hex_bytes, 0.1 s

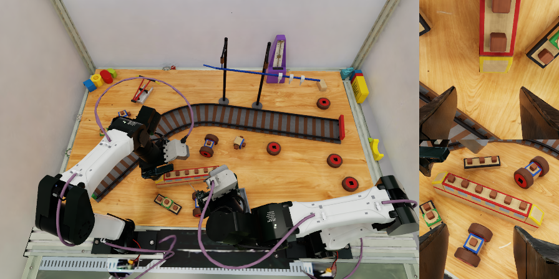R -17 712 277, -47 26 84, 87 0 49, 56. L -194 854 396, 31 95 2, 16 -3 -99, 55. Camera 953, -2 86 51, 100 2 0

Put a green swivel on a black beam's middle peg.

8008008008008008005BA7C07977E682C7F576C5D6
